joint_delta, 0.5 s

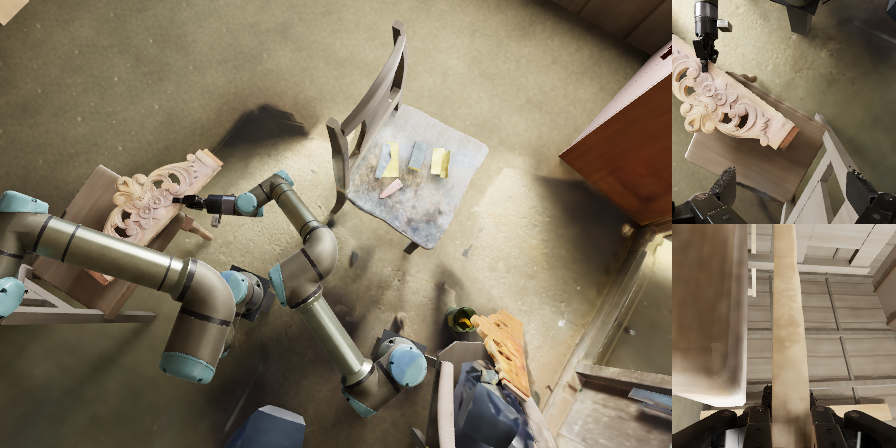R joints 147 -15 45 -42 38 -80, 214 670 28, -34 93 14, 5 -13 99, 24. L joints 185 -100 70 -66 -96 -14, -138 681 531, 8 11 -99, -94 -32 -11, 88. Camera 43 -49 1529, 21 9 -97, 38 -92 0

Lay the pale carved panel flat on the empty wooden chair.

R499518458589495450476
